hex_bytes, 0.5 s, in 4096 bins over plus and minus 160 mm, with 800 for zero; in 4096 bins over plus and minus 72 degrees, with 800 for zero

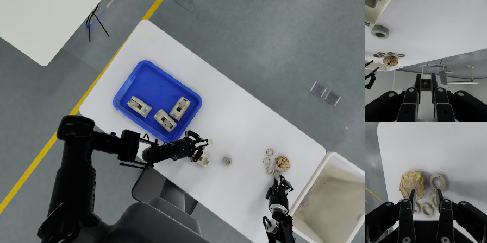R 460 948 -246, 40 74 54, -45 67 -59, 37. L 97 855 -62, 81 57 15, -19 1 98, 17. Camera 1003, 0 100 3, 100 0 0

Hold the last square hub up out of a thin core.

8017246F28048078038CE800800800800800800DF3
